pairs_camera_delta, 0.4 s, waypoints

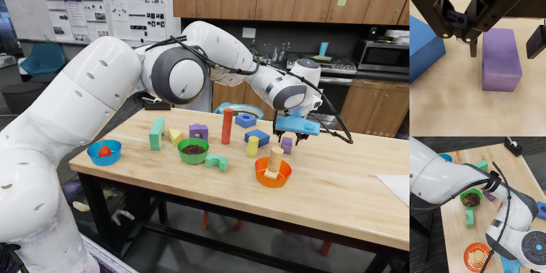R 338 20 904, 8 70 71, 94 18 -29, 62. Camera 505, 2 -86 -50

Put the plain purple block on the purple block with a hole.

position x=-3 y=+9 z=+3 rotation rx=+0.0 ry=-0.2 rz=+0.1 grip=-1
